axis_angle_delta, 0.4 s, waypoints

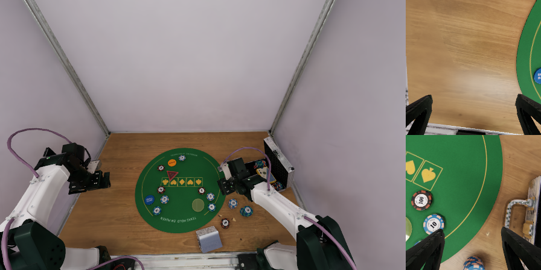R 305 -181 101, 49 22 -85, 42 -91 1, 59. L 267 384 159, 16 3 -99, 17 -99 0, 88. Camera -64 -50 817, 69 -3 -72, -3 -100 1

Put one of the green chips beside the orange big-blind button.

right position: -8.3 -7.5 -0.6; rotation: -0.29 0.93 -0.24 2.6; gripper: 6.0
left position: 0.0 0.0 0.0; rotation: -0.48 -0.86 -0.19 0.1
